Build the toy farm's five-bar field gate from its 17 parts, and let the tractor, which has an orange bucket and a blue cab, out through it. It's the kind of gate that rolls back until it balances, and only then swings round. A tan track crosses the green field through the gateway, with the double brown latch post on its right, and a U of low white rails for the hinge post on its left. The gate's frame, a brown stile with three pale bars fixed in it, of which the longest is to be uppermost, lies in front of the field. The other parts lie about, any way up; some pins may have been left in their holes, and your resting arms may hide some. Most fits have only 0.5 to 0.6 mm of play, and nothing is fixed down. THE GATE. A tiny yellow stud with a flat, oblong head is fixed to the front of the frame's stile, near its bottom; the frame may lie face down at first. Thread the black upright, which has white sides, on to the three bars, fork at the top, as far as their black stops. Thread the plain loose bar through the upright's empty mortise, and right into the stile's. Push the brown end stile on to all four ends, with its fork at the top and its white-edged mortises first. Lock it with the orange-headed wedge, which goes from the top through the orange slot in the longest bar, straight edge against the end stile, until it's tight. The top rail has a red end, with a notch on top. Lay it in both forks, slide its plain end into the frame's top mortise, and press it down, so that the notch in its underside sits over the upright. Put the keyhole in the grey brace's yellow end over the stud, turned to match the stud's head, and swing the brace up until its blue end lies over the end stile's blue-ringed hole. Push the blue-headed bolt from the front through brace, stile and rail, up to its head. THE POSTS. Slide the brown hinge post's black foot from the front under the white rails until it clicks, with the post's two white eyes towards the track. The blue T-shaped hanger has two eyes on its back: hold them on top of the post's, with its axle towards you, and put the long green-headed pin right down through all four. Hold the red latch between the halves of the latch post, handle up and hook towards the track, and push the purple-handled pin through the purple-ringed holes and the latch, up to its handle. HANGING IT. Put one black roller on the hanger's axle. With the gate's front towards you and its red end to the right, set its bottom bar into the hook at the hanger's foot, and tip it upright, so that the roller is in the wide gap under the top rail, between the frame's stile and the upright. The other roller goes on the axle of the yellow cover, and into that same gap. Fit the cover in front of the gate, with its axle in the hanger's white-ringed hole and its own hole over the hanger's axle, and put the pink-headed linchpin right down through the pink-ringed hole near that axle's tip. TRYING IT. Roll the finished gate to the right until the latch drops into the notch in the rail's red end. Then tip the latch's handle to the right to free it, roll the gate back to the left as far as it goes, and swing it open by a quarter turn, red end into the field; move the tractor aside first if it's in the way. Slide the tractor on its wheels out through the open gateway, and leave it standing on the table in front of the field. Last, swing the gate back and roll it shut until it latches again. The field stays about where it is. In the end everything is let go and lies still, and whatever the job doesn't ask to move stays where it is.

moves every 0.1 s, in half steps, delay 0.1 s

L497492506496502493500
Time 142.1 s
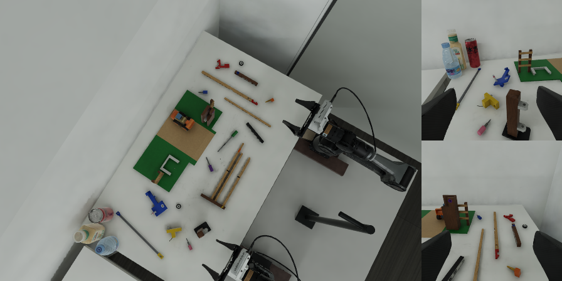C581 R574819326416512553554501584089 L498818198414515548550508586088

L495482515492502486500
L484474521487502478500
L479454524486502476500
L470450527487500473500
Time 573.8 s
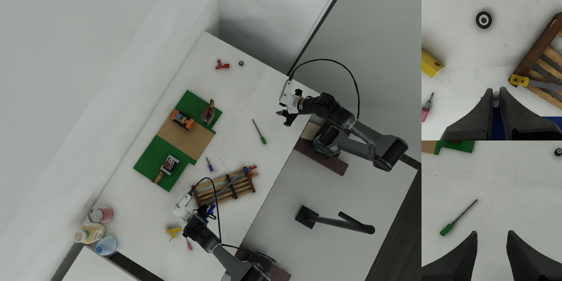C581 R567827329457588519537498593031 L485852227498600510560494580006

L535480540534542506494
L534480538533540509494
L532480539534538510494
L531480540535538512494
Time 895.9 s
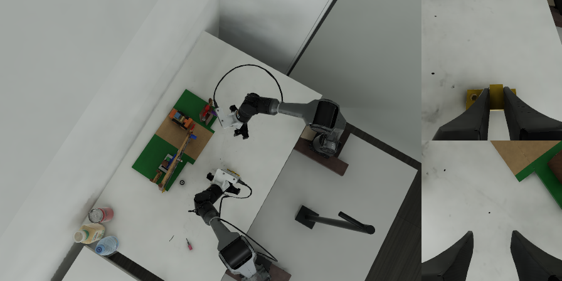C581 R525850314480596481465511593040 L522856271551569551584472454014

L501498497500502500487
L502498499500500500487
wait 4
L498482497499498498490
L496466493498496497490
L487464489494484490490
L477468488491474484490
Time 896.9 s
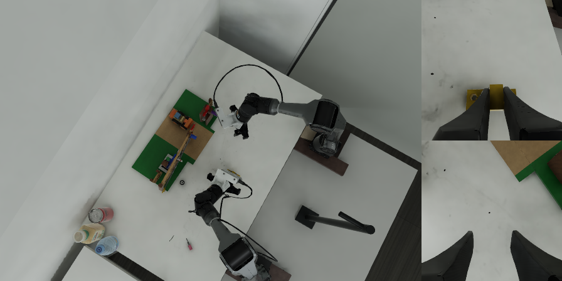C581 R525850314480596481465511593040 L523854270552569551584471454013

L465478484488464479490
L461484481486460476490
L460486479485456474490
L461484481485456471490
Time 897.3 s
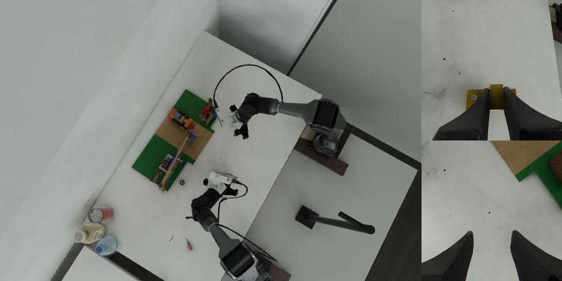C581 R525850314480596481465511593040 L518851267549568554587460472013

L462486483487454470490
L464486482488454472490
L463488480488456472490
L461488481488456472490
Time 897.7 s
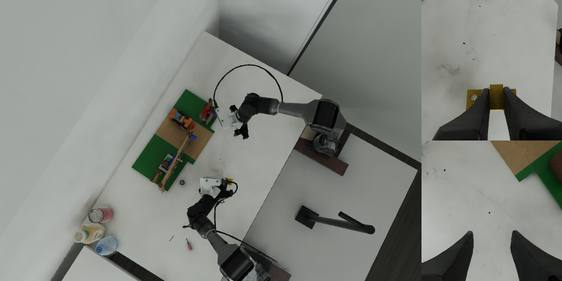C581 R525850314480596481465511593040 L513850263545567559584446496013

L460490479490454471490
L462490478490454471490
L463490477490454471490
L462492478490454471490
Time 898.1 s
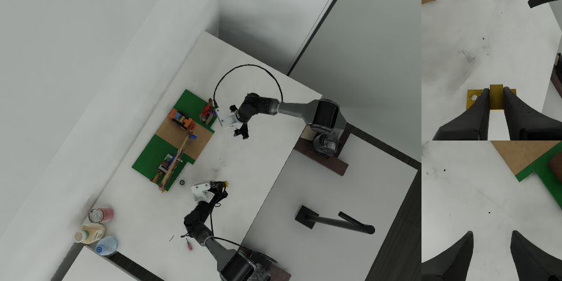C581 R525850314480596481465511593040 L507849259540565565574436518013

L462492478492454470490
L461494477492454470490
L462494476492456470490
L462494476493456469490
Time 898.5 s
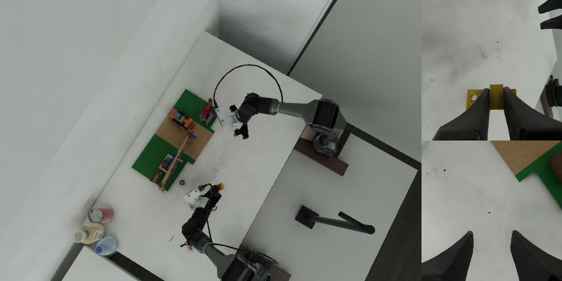C581 R525850314480596481465511593040 L502848255535563569557427538013

L464496475493456469490
L466496474492454467490
L466496474494456466490
L465496472495456468490
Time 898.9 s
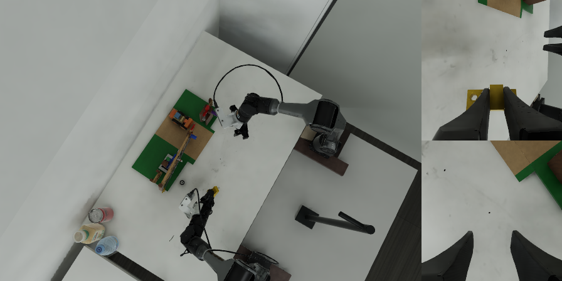C581 R525850314480596481465511593040 L498848251528561574535422552013

R501482497501500502505 L467496471497456467490
R500462496500500504505 L469496472497456467490
R489436493504506507500 L470496473497458467490
R480418489509510507500 L470498473498458469490
